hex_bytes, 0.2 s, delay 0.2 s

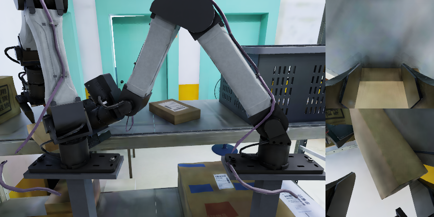R -290 254 567, -77 45 45, 39 89 -22, 87. L -429 261 676, -24 94 23, 69 0 72, 67. Camera 285, 0 31 95, 100 1 0

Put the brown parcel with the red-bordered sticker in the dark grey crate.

7F67FD8028028058070148008008008008008003B1
